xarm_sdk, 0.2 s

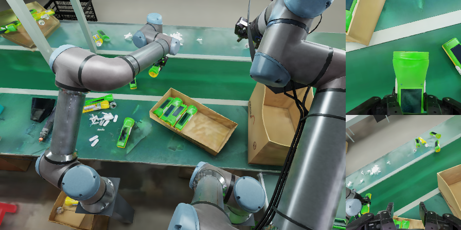R 397 -249 553, 65 1 -76, -38 -87 -33, 49. L 740 112 124, 0 0 -100, 25 97 0, 40. Camera -176 -35 936, 57 3 -82, 7 -100 1
right.set_servo_cartesian([397.4, -248.7, 552.6, -156.8, -33.9, -37.1])
right.set_gripper_position(478)
left.set_servo_cartesian([739.7, 111.8, 124.1, 179.8, -0.2, 165.4])
left.set_gripper_position(390)

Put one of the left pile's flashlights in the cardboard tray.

right.set_servo_cartesian([397.4, -248.7, 552.5, -156.7, -33.9, -37.2])
right.set_gripper_position(476)
left.set_servo_cartesian([732.0, 101.0, 124.7, 179.7, -0.3, 164.8])
left.set_gripper_position(1)
